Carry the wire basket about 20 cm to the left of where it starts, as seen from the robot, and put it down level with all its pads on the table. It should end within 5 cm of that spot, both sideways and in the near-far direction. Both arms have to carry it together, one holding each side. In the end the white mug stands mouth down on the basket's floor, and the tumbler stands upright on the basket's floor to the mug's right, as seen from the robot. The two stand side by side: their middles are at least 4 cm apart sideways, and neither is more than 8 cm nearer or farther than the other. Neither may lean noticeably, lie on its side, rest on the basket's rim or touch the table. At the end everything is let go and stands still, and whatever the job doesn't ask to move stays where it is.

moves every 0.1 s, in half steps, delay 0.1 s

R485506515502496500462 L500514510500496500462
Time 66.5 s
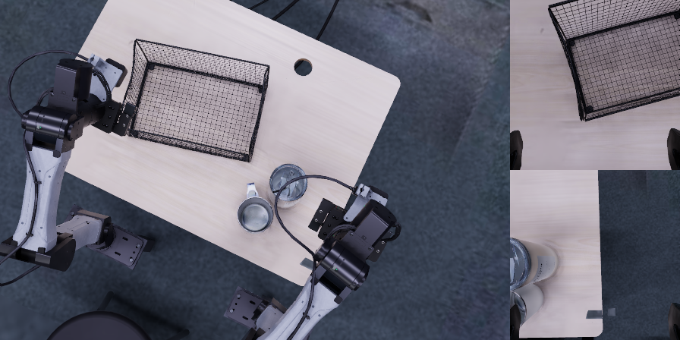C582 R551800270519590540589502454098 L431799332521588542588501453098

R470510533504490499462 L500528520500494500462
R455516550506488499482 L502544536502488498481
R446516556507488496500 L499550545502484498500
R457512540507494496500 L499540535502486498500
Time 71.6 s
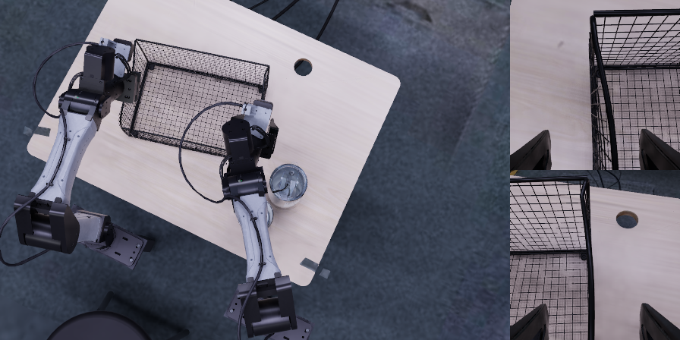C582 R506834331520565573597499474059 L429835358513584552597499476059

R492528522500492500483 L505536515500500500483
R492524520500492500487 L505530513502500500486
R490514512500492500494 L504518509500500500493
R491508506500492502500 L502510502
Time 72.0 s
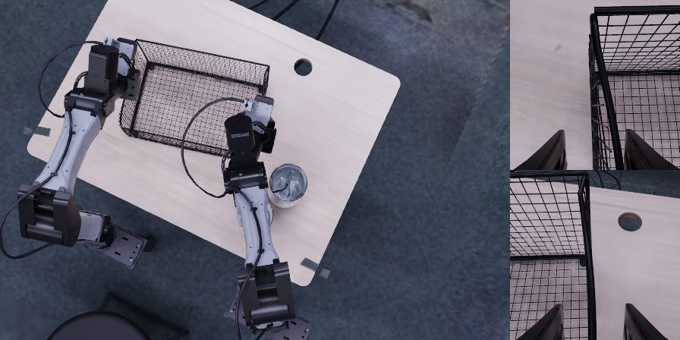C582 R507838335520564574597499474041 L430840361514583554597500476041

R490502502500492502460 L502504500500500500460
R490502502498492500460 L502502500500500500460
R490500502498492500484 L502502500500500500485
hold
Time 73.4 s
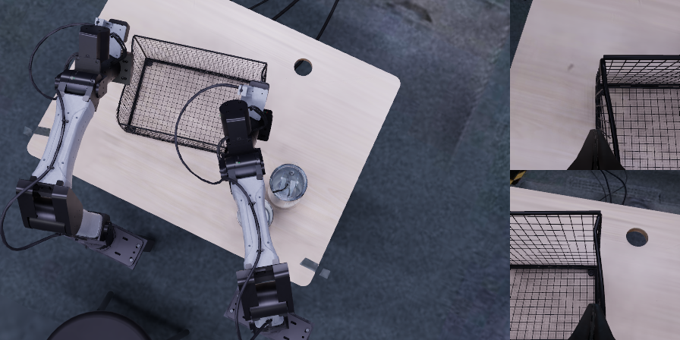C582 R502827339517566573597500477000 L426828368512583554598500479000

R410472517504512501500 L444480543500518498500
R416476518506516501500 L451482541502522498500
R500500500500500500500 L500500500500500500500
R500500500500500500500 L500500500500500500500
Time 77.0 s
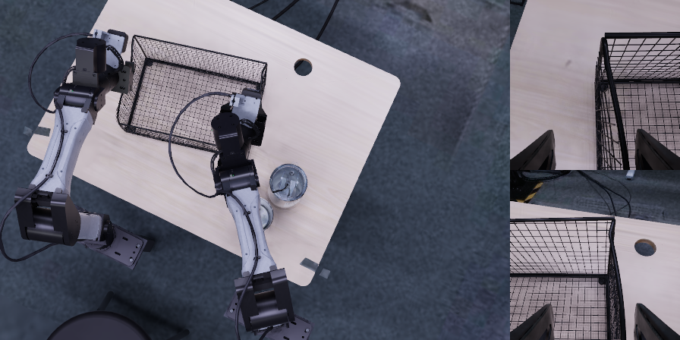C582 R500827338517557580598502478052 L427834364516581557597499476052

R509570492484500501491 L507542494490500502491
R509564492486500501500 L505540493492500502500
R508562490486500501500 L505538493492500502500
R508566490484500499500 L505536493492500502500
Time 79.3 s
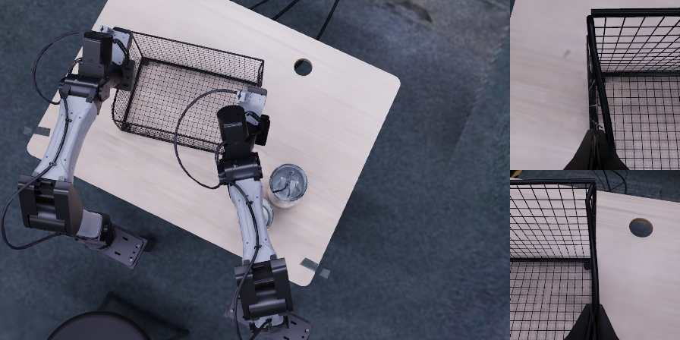C582 R503833339518566573597500476003 L427836365512586550597500476003

R426406528515500501498 L452414553513502495498
R408428519513504501498 L438432554511506496498
R401438517510506500498 L432448555511508494498
R403444514510506500498 L435454552511508494498
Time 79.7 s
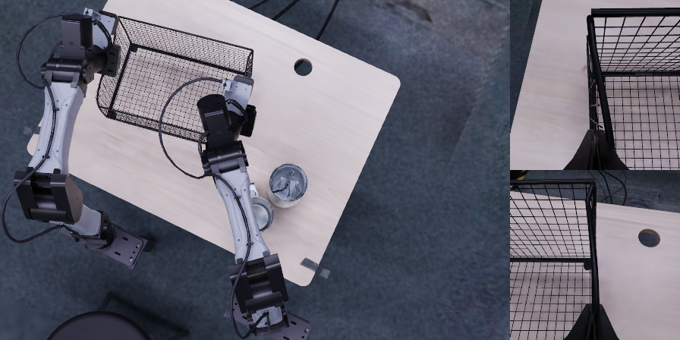C582 R494826342520566573596500473003 L420829371514586550596501472003

R401448515512506499498 L436456554511510494498
R401446515512508499498 L439452560513512493498
R407446513514508499498 L444452557515512493498
R404452512514510499498 L444458557515512493498
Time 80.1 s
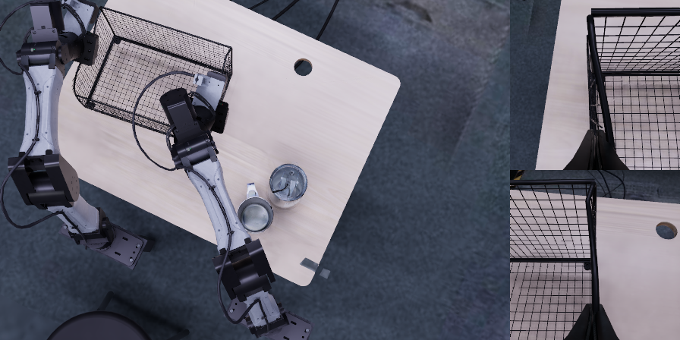C582 R482826344524566571595500467003 L409829377517586548594500467003

R402458510512512499498 L444462557513514493498
R420458509515508501498 L461462547515512493498
R434478506512508499498 L470478541513512493498
R443490500510508498498 L478494533510512490498
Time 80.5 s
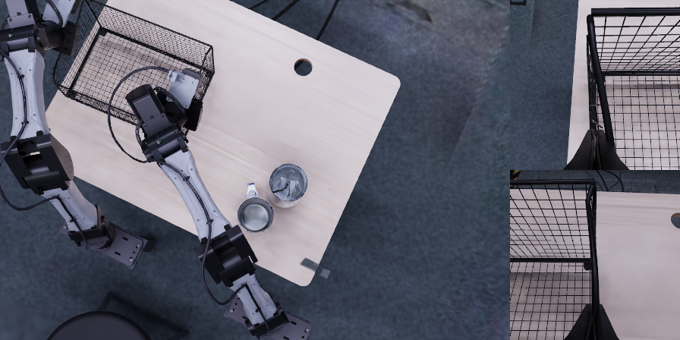C582 R468828346529566569592500461003 L398831384520586546592500460003

R461504498509508496498 L491508526510512490498
R476518495507506496498 L501516516510510490498
R489514496509504494498 L511512512512506489498
R493514497507502496498 L515514511510506490498
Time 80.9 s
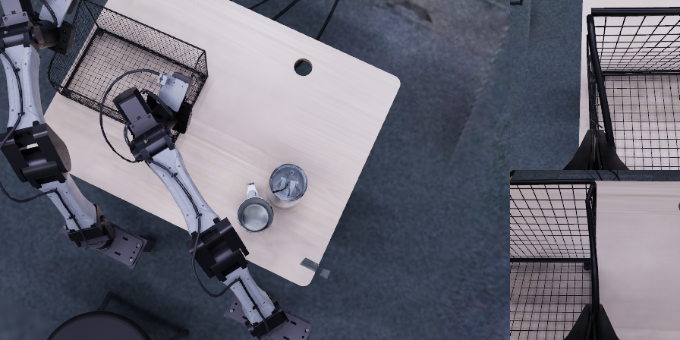C582 R463834345532566567591499458003 L395838387522587545590499457003

R490506500510502498498 L511502514512506491498
R490504500508500500498 L510504508509504492498
R491498496 L509502504507504492498
R491492494 L506498499503502495498
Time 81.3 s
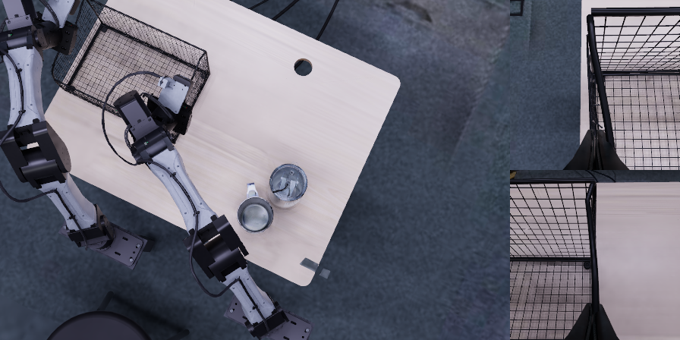C582 R463837346534563570590500456003 L396840389524584549590500455003

R491492494 L505500497
R491494494 L505498497
R491494494 L505498497
R491494494 L505498497
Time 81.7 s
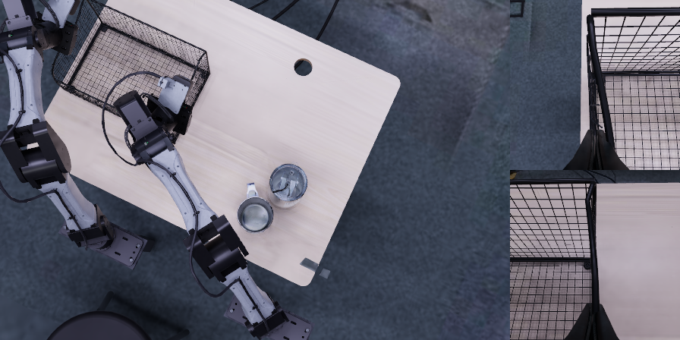C582 R463837346534563570590500456003 L396840389524584549590500455003

R491494494 L505498497
R491494494 L505498497
R491494494500498500530 L505498497501502496530
R491494494500498500530 L506498499499502496530
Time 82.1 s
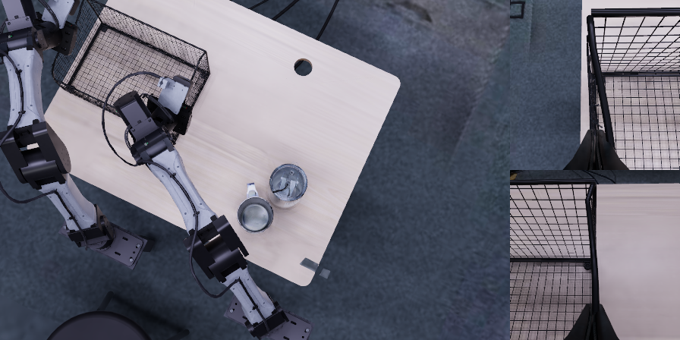C582 R463837346534563570590500456008 L396840389525583550589500455008

R498490498500500500518 L502494500502500498519
R518486506502506500500 L497490505
R524486509504506499500 L495490503
R520484510504506499500 L495492503
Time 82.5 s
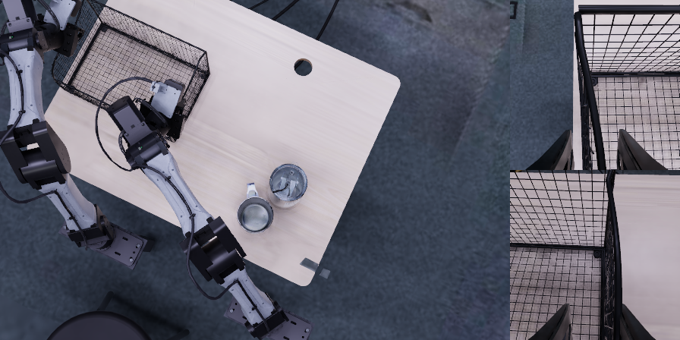C582 R459838344531564570592500460031 L397841388528583549589497454032

R515472505504506499524 L492480502503500504523
R504462499506504501524 L487468499503498504523
R494444489508502500511 L486450491503500504511
R490432480506502501500 L483434487505500503500
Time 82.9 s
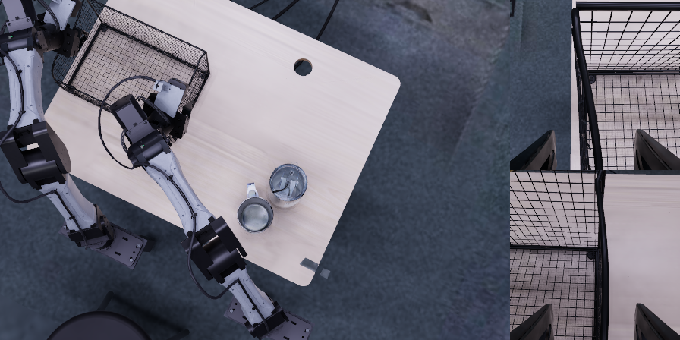C582 R461838344533565568591499458055 L397840387528583547589496455054

R487420476509502502500 L481424488507500505500
R477414478513502503500 L483416489511502506500
R481434486513502503500 L487430495513502505500
R487456495511502502500 L492448500511504506500
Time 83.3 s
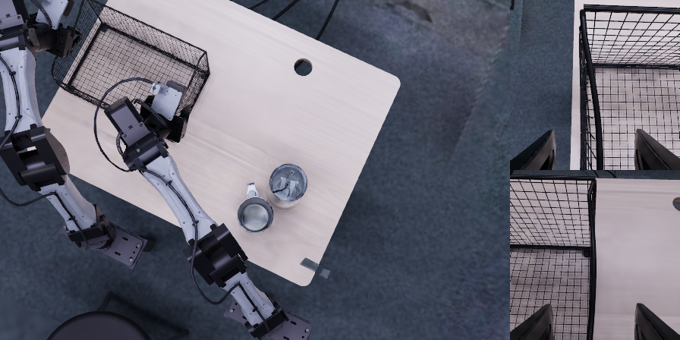C582 R460830340533565568591498458055 L395833385528584546590494456054

R494474499506502501500 L494464499509504504500
R494478499 L496472501507504505500
R494480501506500501500 L496474501507502505500
R492482502506500501500 L496474501507502505500
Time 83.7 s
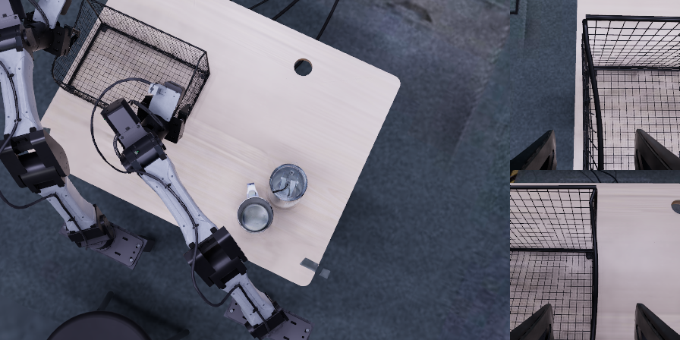C582 R460828339533565569590500457055 L395831384527584547590495456054

R494486499 L496476501507502503500
R494486499 L496480501505502503500
R496488501 L496488501
R498490502 L500496500
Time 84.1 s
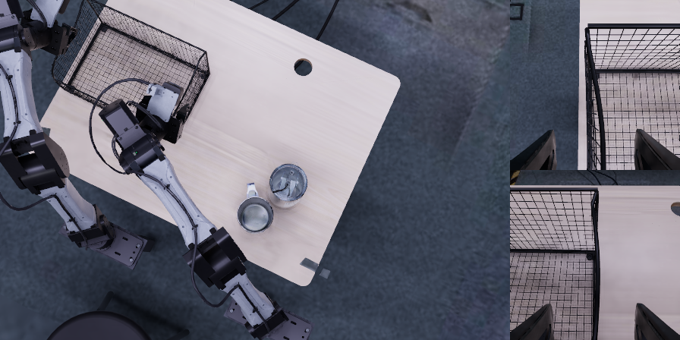C582 R459827339533564569590499457055 L394828385527583549589498455054

R500490502
R500494500
hold
hold
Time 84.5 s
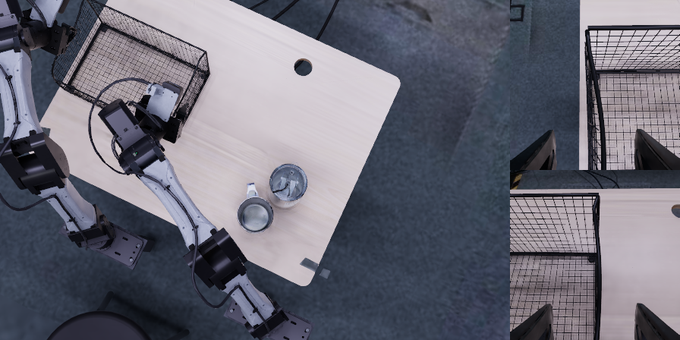C582 R459826339533563570590501457055 L394828385527583549589498455054

hold
R500504500
R500504500
R500504500
R500504500
R500504500
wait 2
R496486489 L501482496502500500500
R489470478500498500500 L504462491504502499500
R500472453500500500500 L526462480504508499500
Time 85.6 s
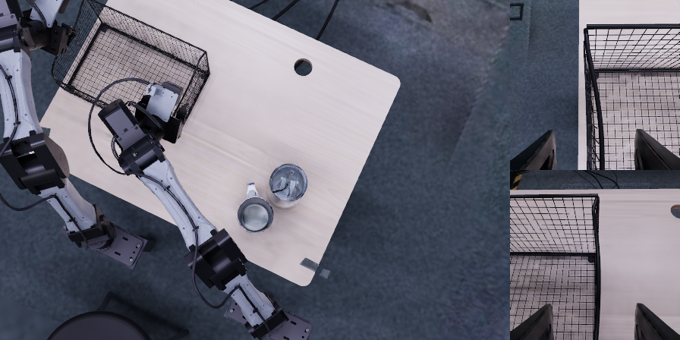C582 R459825339533563570590500457055 L394827384527583549589498455054

R515480434498500498500 L549466469504516497500
R529494426495502497500 L560478467501518496500
R537512425493502495540 L578496463497524495540
R538528420491502496540 L591510456492528493540
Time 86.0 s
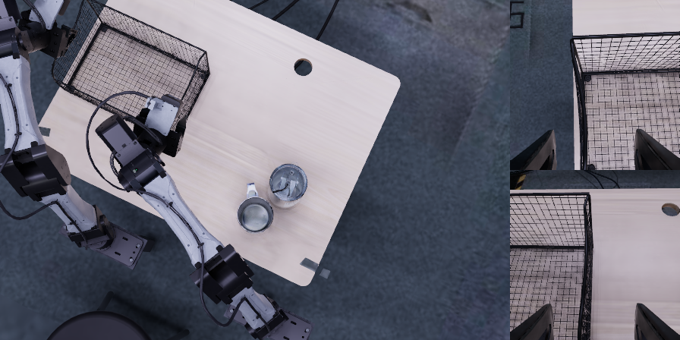C582 R460819329532563571591501458065 L398819380529581550587500451064

R538532416491502496522 L596516453492528491523
R536528417493500497500 L594512452494528491505
R538526418 L594510450494528491500
R540528420 L593510448494530491500
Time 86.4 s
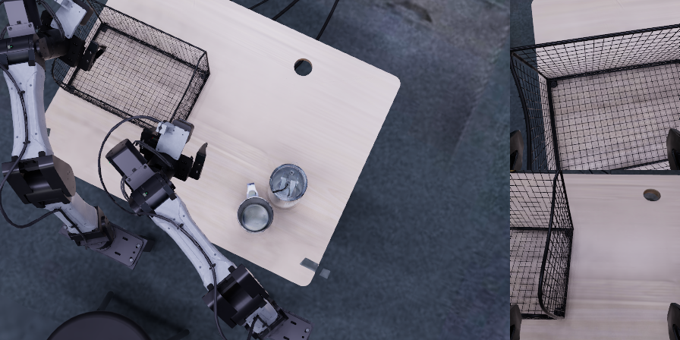C582 R466821316532565569591500458097 L411819374537581545580497441097

R542532420 L593514446494530491500
R540534420496500499500 L592514444494530491500
R542536420 L590516444494528491500
R543536422 L590516442494528491500
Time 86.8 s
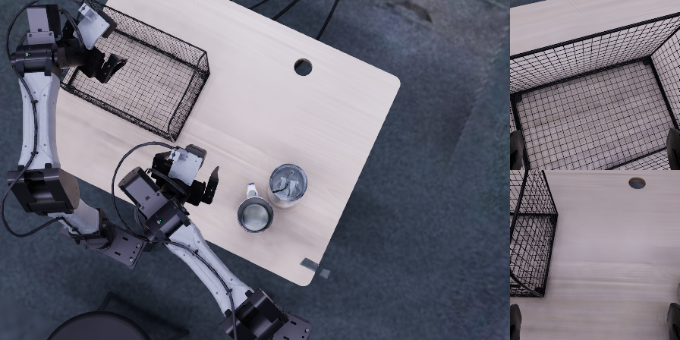C582 R472823303531565569591500459097 L425818367545580539571494430097

R543540422496500499500 L590518440494528491500
R545542423 L588520441496528491500
R548542425497498496500 L586520441496528491500
R548544427497498496500 L583522440496528491500
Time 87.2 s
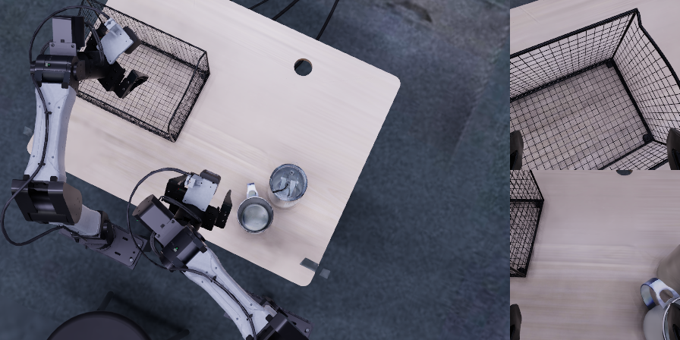C582 R478826290528566570592502460097 L438818358552579531561491421097

R548544427497498496500 L581524440496528491500
R545546433497498496500 L581526438496528491500
R546548435497498496500 L581528436496528491500
R548548437495498495500 L578530435496526491500
